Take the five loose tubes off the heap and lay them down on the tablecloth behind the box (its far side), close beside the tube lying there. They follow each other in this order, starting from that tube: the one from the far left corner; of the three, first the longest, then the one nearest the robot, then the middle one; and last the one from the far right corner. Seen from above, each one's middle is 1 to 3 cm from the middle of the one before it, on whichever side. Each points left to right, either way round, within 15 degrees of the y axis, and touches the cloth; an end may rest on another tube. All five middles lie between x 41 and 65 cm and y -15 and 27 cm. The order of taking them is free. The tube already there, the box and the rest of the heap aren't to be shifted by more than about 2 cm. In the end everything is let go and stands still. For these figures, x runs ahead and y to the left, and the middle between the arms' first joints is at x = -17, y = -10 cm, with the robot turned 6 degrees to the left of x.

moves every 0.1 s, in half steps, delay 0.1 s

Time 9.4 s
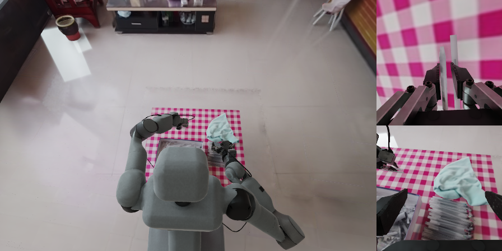C560 R551795389491558581599502510101e613758253 L484860452509593535489536407015e438727370

L493440481490490500505
L485436462488490500500e445450501
L481438447486490500500e435450497
L480454434486488498500
L485464438488490500500
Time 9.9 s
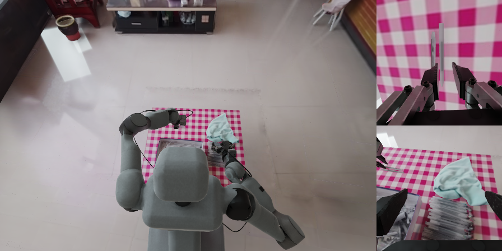C560 R551795389491558581599502510101e613758253 L478846443505596526498526404019e427716371

L479472437488492500500
L488480464494496499500
L485486462492494499500
L480488445490492500500
L471488436488490502500
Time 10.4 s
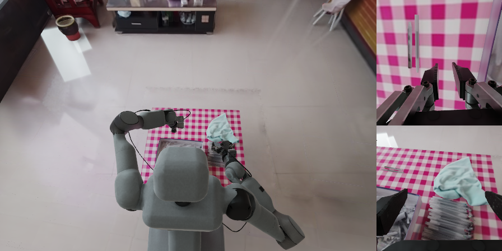C560 R551795389491558581599502510101e613758253 L472842429503598517505517402019e418708369

L485490458492494501500e496466499
L487494460494496499500e502464500
L473496450492494501500
L467500439488492502500
L479500459492494501500
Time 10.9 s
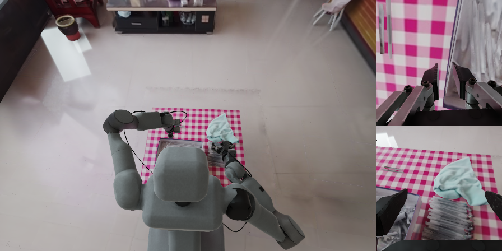C560 R551795389491558581599502510101e613758253 L466840415501600508512508401019e413702367

L486502468494496501500e511472502
L485504470496496501500e517466505
L479504475496498503500
L486504476
L491502481498498500500e515478503
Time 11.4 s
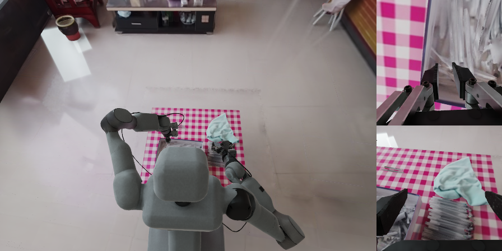C560 R551795389491558581599502510101e613758253 L462842406500600503516503401019e413698367

L491502485498496500500e525472506
L490500492
L490502492498500502500
L494502489e519484505
L494502491498498500500e523480504
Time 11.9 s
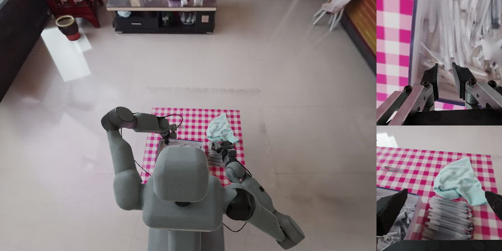C560 R551795389491558581599502510101e613758253 L460842402500600501519501402019e415694367

L495500497
L498498500
hold
L503498504
L501498504
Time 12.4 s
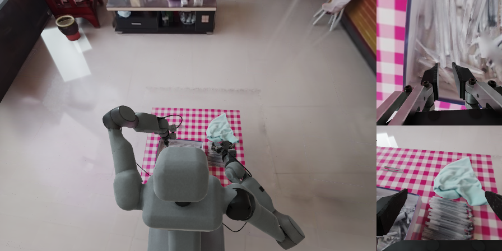C560 R551795389491558581599502510101e613758253 L459843400500600500519500402019e418692368

L501498504
L501498504
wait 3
L500516502
L500532500
L499536496
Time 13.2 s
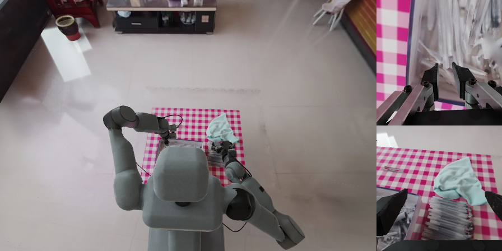C560 R551795389491558581599502510101e613758253 L460844402500600500519500402019e418693368

L499530496
L498518500e517506505
L498512498e517500505
L496504501500500502481
L498502502500500500481
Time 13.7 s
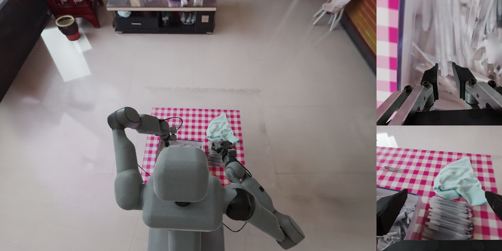C560 R551795389491558581599502510101e613758253 L460849401500600500519500402015e421696370

L498500500500500500490
L498500500500500500493
L498500498500500500493
L498500498500500500493
L498490498
L498478500
L501454504
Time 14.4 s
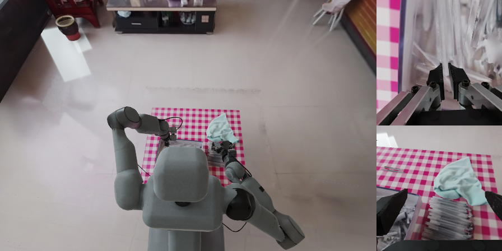C560 R551795389491558581599502510101e613758253 L460848401500600500519500402008e421695369

L503434506
L503454508
L503484504
L501502494
L499502496
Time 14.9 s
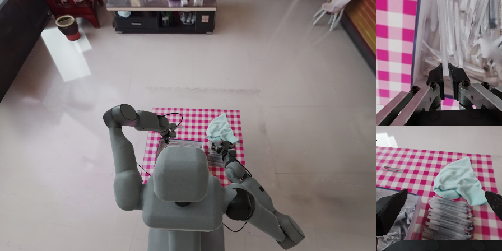C560 R551795389491558581599502510101e613758253 L460839402500600501519501402008e420688368

L499502496
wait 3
L503496526504504499493
L503494552510508498493
L505496574516512497493
L503502575516512497493
L503504575514512500493
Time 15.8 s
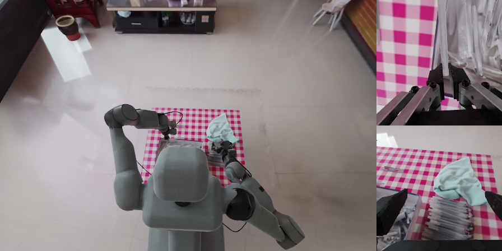C560 R551795389491558581599502510101e613758253 L460839412502600508513507401008e421690368

L503508577514512500493
L506510578516512497493e497536505
L501514575516512497493e490542504
L504510548510506496493
L505512550510506498493
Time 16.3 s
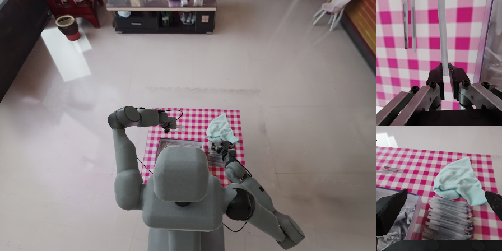C560 R551795389491558581599502510101e613758253 L461841430505598519503519402008e422697370

L507516564514512498493
L506522572516514497493e503550504
L500514549510508498493e494540501
L504520546510506496493
L507528562514510498493
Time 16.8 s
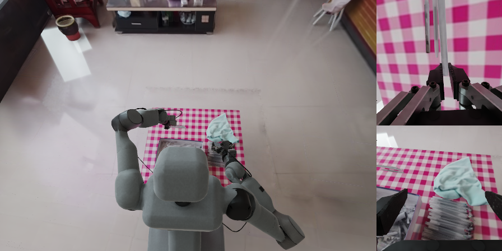C560 R551795389491558581599502510101e613758253 L462845444509595528495529404008e423706370

L505534562514510498493
L504524544510508498493e506550497
L500524535508504501493e503548495
L505528528
L506528521504504499493
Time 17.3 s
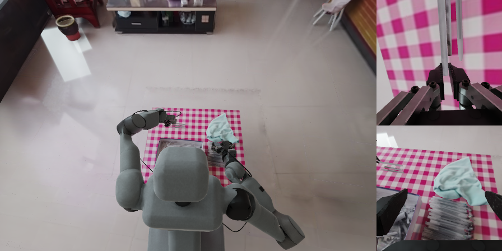C560 R551795389491558581599502510101e613758253 L462853455512593536489537408008e426717370

L507522519504504499493
L503516518
L504514513502502500493
L504510513e499526494
L504510510502504500493e497524492
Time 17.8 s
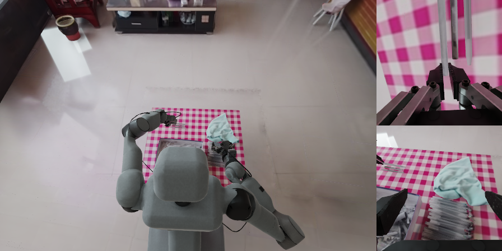C560 R551795389491558581599502510101e613758253 L463858459513592537487539409008e429725370

L504510510
L502512510
L505508507
L507502503502500500514
L505498503502500500506
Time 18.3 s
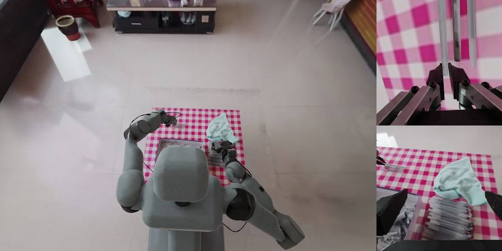C560 R551795389491558581599502510101e613758253 L463861460514592538487539409008e430730369

L504498501
hold
hold
L501498504
hold
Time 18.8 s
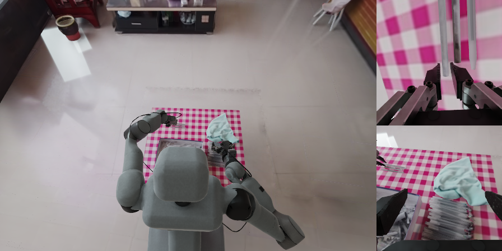C560 R551795389491558581599502510101e613758253 L464861460514591538487540409014e430729369

hold
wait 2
L502486498
L501474494
L495458485496496501506
L494452475490492502506
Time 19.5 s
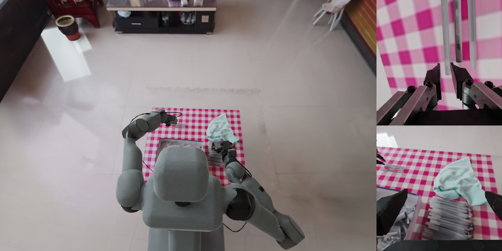C560 R551795389491558581599502510101e613758253 L464857459514591538487540409014e428726369

L500448455486488500500
L500446441486486500500e448444495
L500458431486488500500e446454491
L506468428486488500500
L508476428486490500500
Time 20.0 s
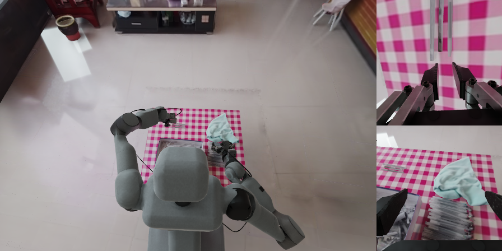C560 R551795389491558581599502510101e613758253 L462845447508595529498529404019e418712369

L504480428488490500500
L497484425488490502500
L499486425486490500500
L501490425486488500500
L499494425488488502500
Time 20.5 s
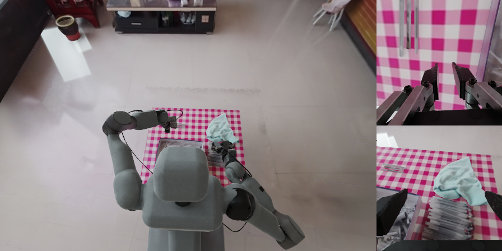C560 R551795389491558581599502510101e613758253 L462841431505598520506519402019e411706367

L501496423488490502500
L501498423486490500500e495474497
L499500425486488500500e502472500
L492502432489490504500
L496504454492494503500
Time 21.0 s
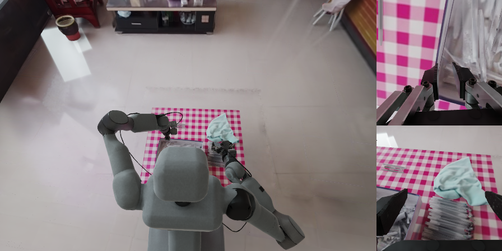C560 R551795389491558581599502510101e613758253 L462840410501600508518507402019e408700365

L497506462494496501500
L497506462494496501500e517474505
L495508460494496501500e526468508
L492504475496498503500
L494504477
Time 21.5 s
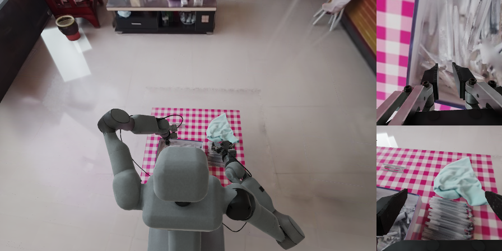C560 R551795389491558581599502510101e613758253 L461842401501600503522503403019e410697366

L497504480e521480506
L497504480496496501500e532472509
L493502485
L493502485
L497504482496498501500e525480506
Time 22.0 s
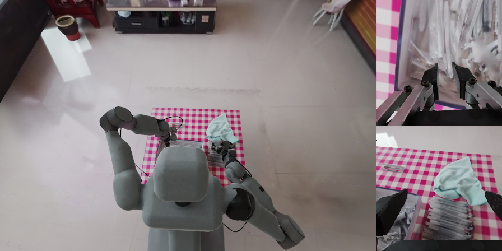C560 R551795389491558581599502510101e613758253 L461843397500600501524501403019e414693367

L496502489e527482505
L492498501
L496500501
hold
hold
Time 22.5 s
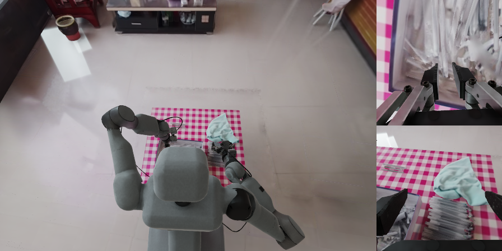C560 R551795389491558581599502510101e613758253 L461843395500600500525500403019e417692368

hold
L500516498
L500532498
L497536496
L498528498e524512508
L498518500e526502508
L496510501
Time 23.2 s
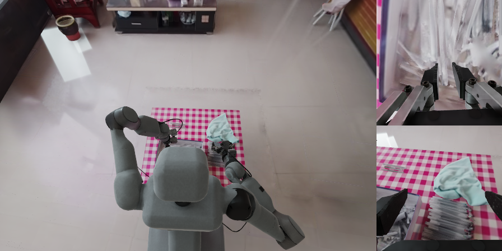C560 R551795389491558581599502510101e613758253 L461849395500600499525499403019e420695369

L494504503502500502481
L498502502502500500481
L501502496500500500490
L499502496498500500493
L499502496498500500493
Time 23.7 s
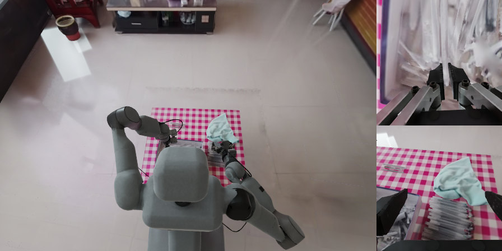C560 R551795389491558581599502510101e613758253 L461850395500600500525500403008e421695369

L498502500500500500493
L498490500
L498480500
L501454506
L502434510
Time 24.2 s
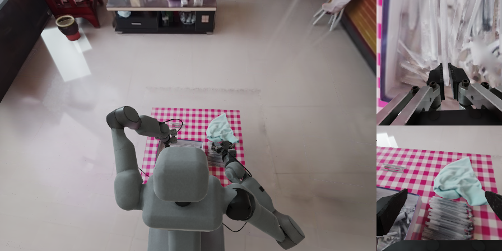C560 R551795389491558581599502510101e613758253 L461847395500600500525500403008e421693369

L504452510
L503482504e508480497
L501498496e508494501
hold
hold
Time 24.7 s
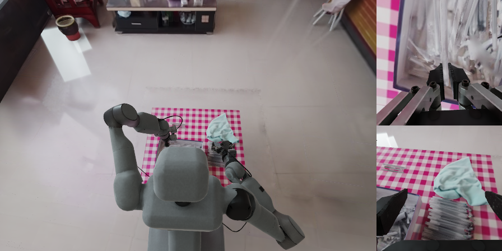C560 R551795389491558581599502510101e613758253 L461840396500600500525500403008e421687368

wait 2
L504496526506504499493
L507494550510508498493
L510496567512512498493
L509500576514512498493
L506504570514510498493
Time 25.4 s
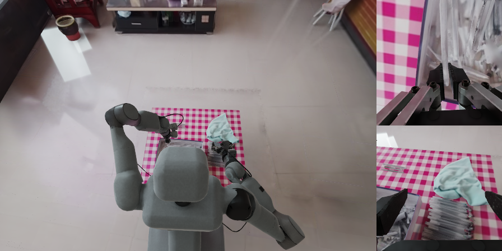C560 R551795389491558581599502510101e613758253 L463839406502600507518507402008e423687368

L506506568514510500493
L508508570514512500493
L509510574514512498493e493538505
L502508544508506499493e482532501
L506510544508504497493
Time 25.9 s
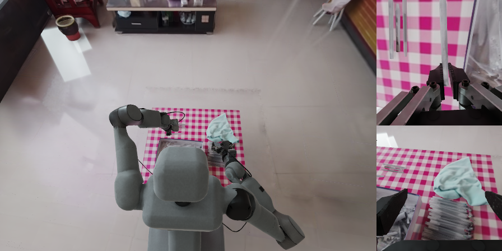C560 R551795389491558581599502510101e613758253 L464840424504598519508518402008e425692370

L510514559510510498493
L508516572512512498493
L504512544508506499493e490536502
L500516545508506499493e484542499
L510520557511508496493
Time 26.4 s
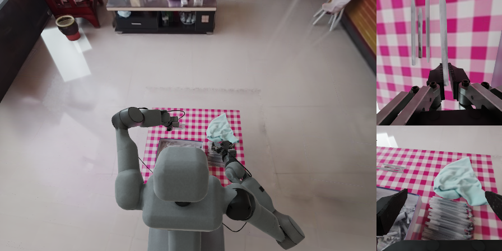C560 R551795389491558581599502510101e613758253 L466843437507596526500526404008e425700371

L508522570514510498493
L508516543508506499493
L503522542508506499493e500546498
L505530554512510498493e504562497
L506536556511508496493
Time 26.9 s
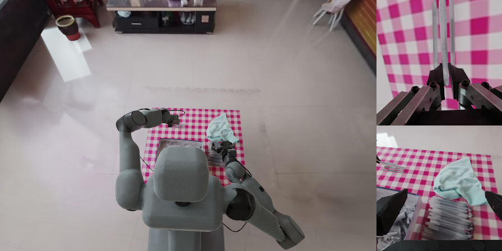C560 R551795389491558581599502510101e613758253 L468847451512593535492536407008e427710371

L503524538508506499494
L505524528506504499493
L504528526
L503532520502502500494e509550492
L501524518504502499494e503544491
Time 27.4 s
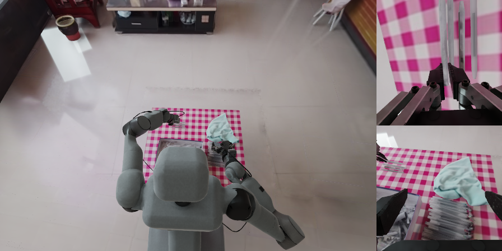C560 R551795389491558581599502510101e613758253 L470854460515591539488541410008e431722371

L502518514
L500514510502502500494
L506512509
L503512506
L501514506
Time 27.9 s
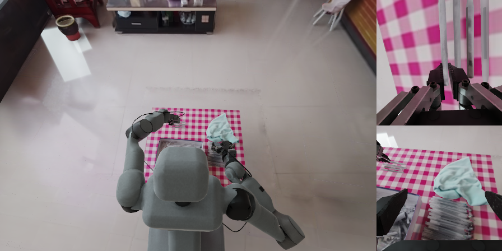C560 R551795389491558581599502510101e613758253 L470858463516590541487543411008e433729369

L501516506e503528491
L501512504e499524492
L502506500500498498514
L496502501502498500507
L496502501
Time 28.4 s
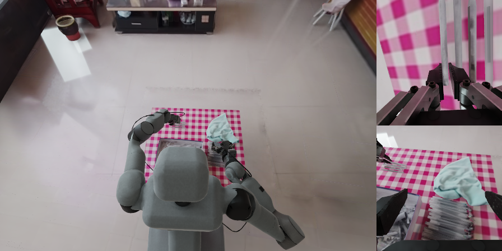C560 R551795389491558581599502510101e613758253 L471860464516590541487543411012e434733368

hold
hold
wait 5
L500488498
L500474498
L502458489494498501505
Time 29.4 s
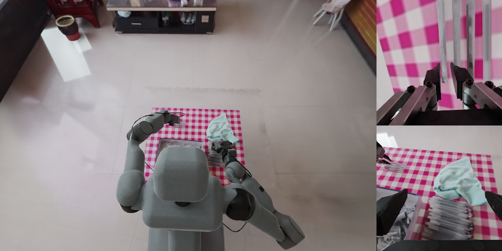C560 R551795389491558581599502510101e613758253 L470859463515590541488543411014e433731368

L502450479490494502505
L508444462488490500500
L511444447486490500500e452444502
L515454434484492501500e455456498
L522464431486490498500
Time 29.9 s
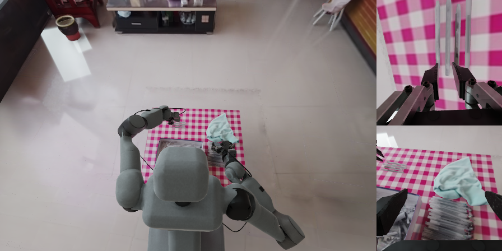C560 R551795389491558581599502510101e613758253 L469847455510594534494534406019e424719370

L519472436488492500500
L517478434486494502500
L514482431486492502500
L514484431486490500500
L512490429486490500500
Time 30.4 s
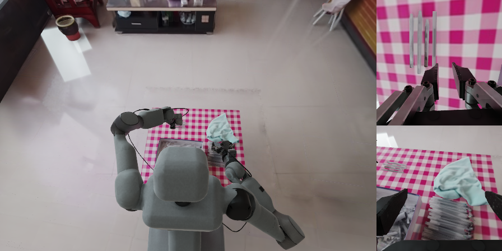C560 R551795389491558581599502510101e613758253 L472841438506597522503522403019e418711369

L514494427486492502500
L514498429486492502500
L514500429486492500500
L510504431488490500500e509476503
L511504435488492502500e517472505
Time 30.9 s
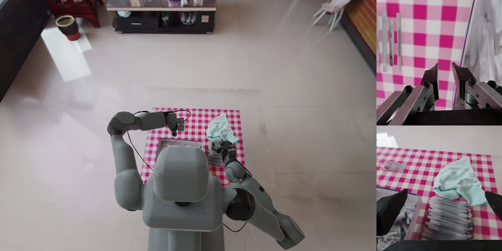C560 R551795389491558581599502510101e613758253 L474841419503599510512510401019e415709368

L503502461493498505500
L505506469494498503500
L504508467496496501500
L508510464494496499500e523478506
L505510469494498499500e532470509
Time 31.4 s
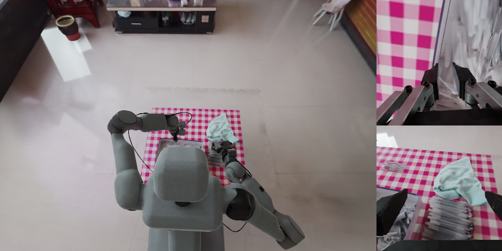C560 R551795389491558581599502510101e613758253 L476842409501600504517504402019e417706369

L497504484
L499504484498500502500
L503504481e527480505
L503504485498498500500e534474506
L498502488498500502500
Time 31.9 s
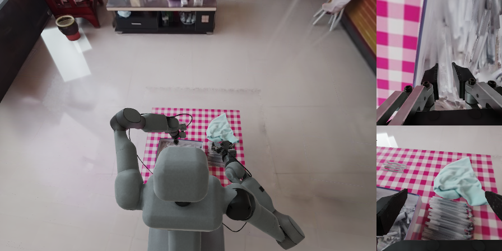C560 R551795389491558581599502510101e613758253 L477844404501600501519501402019e422701370

L498502490
L503502491
L501500496e517490503
Le517490503
hold
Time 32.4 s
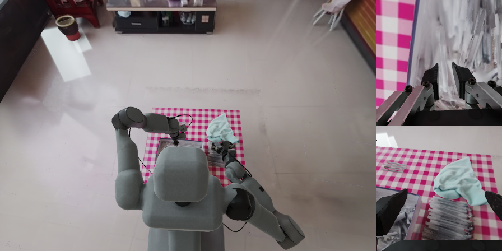C560 R551795389491558581599502510101e613758253 L476844402500600500519500402019e425699371

hold
hold
hold
L502516498
L502532498
L499536496
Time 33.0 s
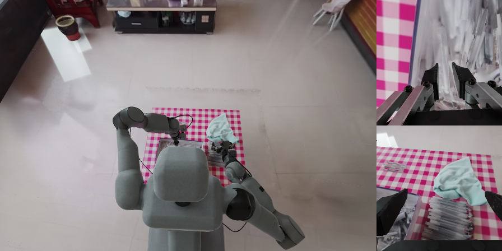C560 R551795389491558581599502510101e613758253 L477846402500600501519501402019e427699371

L498528498e523512504
L498518502e523502504
L494510503
L496504503500498502482
L498502500498498500482
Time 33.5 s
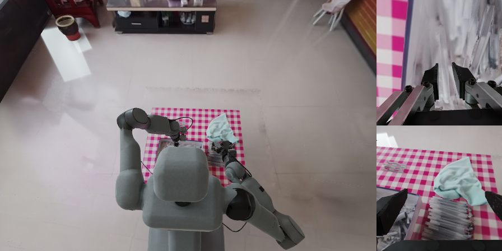C560 R551795389491558581599502510101e613758253 L477851402500600501519501402015e430702372

L498502498498500500490
L498502500500500500493
L500502500500500500493
L500502498500500500493
L500490498
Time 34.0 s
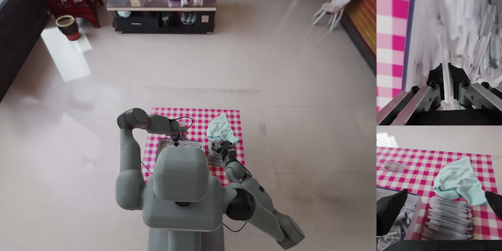C560 R551795389491558581599502510101e613758253 L477851402500600500519500402008e430701372

L500480498
L499454504
L500432512
L502450512
L501482506e506480499
